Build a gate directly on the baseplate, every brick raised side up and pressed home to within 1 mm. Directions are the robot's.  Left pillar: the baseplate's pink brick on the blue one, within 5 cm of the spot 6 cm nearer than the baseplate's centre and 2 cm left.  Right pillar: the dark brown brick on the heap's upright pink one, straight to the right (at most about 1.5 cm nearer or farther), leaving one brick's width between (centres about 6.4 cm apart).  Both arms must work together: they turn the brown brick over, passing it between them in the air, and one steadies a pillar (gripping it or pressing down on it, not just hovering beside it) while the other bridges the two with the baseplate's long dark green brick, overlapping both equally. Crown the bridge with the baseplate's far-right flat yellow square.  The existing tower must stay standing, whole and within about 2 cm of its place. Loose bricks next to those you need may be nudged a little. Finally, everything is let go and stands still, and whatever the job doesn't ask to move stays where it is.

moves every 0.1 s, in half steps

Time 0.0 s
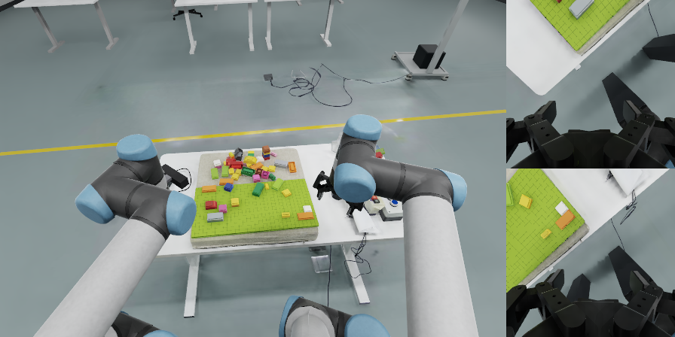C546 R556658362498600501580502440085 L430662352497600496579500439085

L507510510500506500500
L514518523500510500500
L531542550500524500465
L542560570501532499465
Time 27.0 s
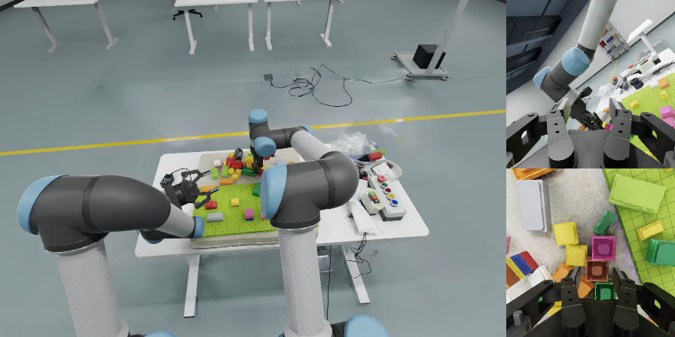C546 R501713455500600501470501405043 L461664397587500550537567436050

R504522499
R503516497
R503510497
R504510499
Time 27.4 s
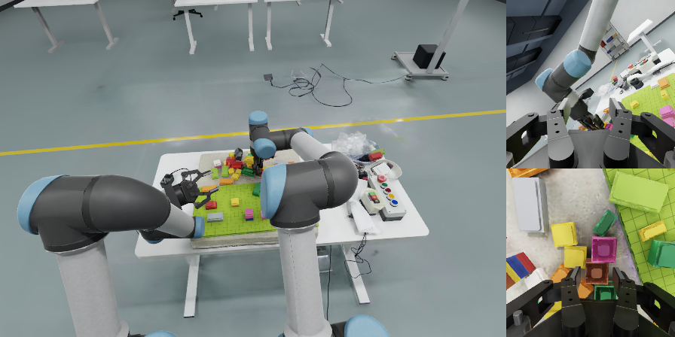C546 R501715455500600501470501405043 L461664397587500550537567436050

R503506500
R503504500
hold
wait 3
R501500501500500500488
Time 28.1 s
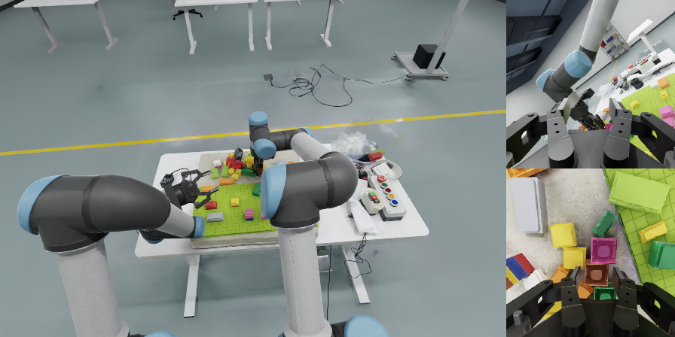C546 R501716455500600500470501405042 L461664397587500550537567436050

R501500501500500500488
R501500501500500500490
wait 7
R500490500
R500480500
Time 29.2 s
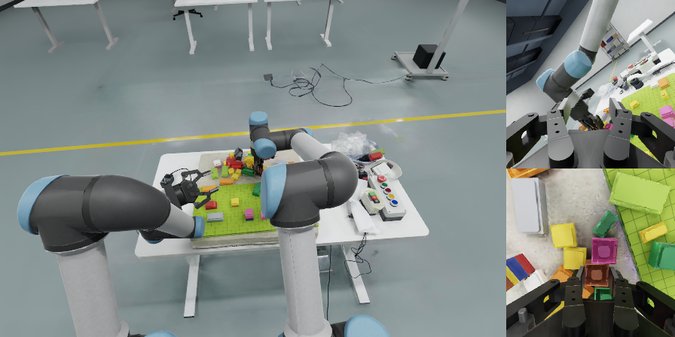C546 R501716455500600500470500405031 L461664397587500550537567436050

R500452500
R500428500
R496394487494500514500
R491376473485502528500
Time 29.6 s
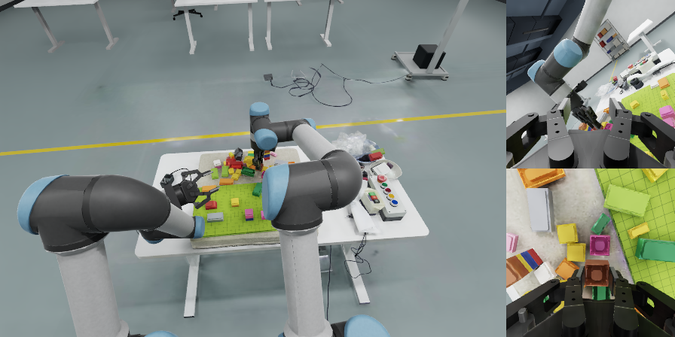C546 R501703453496600497470496405031 L461664397587500550537567436050

R484384449472502552500
R479408432463502566500
R478426419457500577500
R478428419459500578500
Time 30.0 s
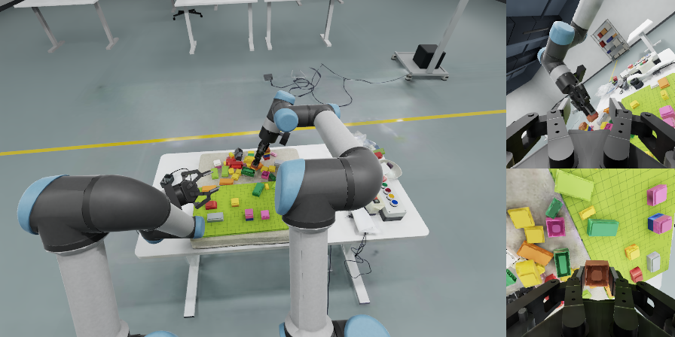C546 R497687440456586474478461410031 L461664397587500550537567436050

R479426420459500578500
R480426422459502578500
R480428422457502577500 L515500507
R480432422457502577500 L529500516
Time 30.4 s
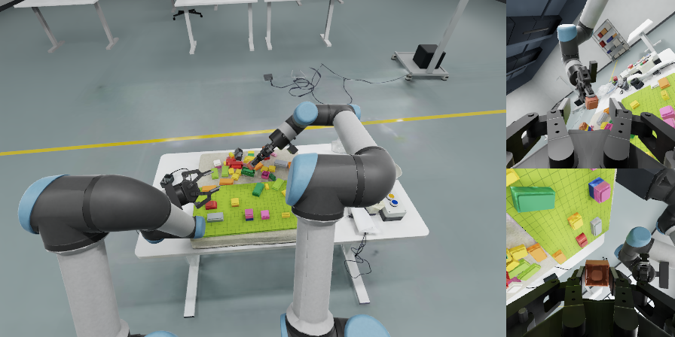C546 R493674425422544455505433426031 L462664398587500550537567436050

R483438430462500570500 L566500537
R486444439466500563500 L589502553
R490462457476500542500 L602502557
R492476472484502529500 L592504553
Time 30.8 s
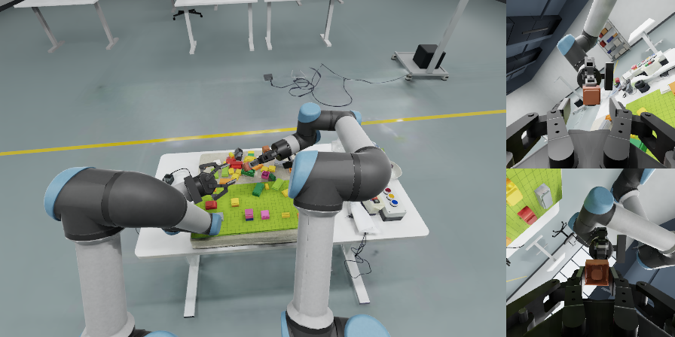C546 R491665415413504450530426440031 L477664407587500550537568436050

R496490490494500511500 L568504540
R499496496497500506500 L549504528
L529504516
L524504513
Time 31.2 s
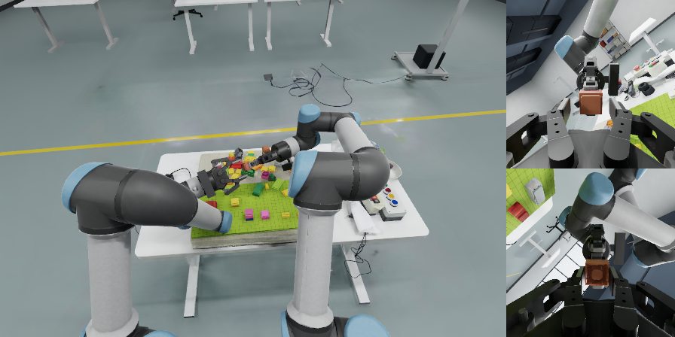C546 R491664414413500450533426442031 L485664411587500550537568436050

L514504509
L507504504
L503504503
L503504503
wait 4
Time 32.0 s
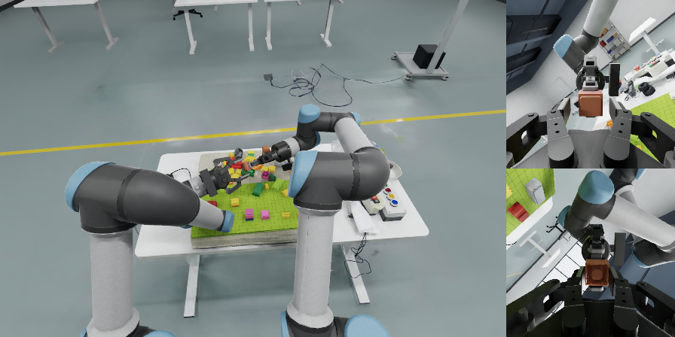C546 R491664414413500450533426442031 L487664412587500550537567436050

hold
hold
L500500500500500500480
L500500500500500500480
L500500500500500500481
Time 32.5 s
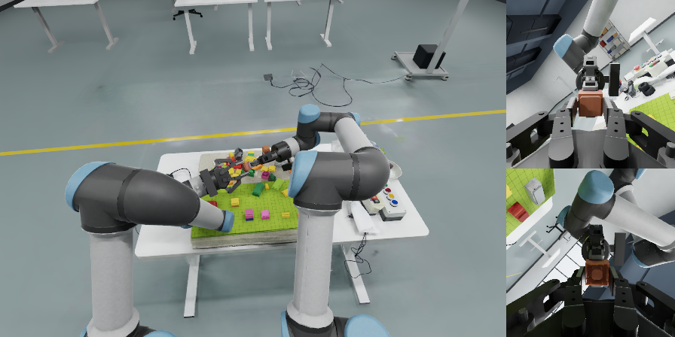C546 R491664414413500451533426442031 L487664412587500550537567436033

hold
hold
hold
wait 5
L500500500500500500470
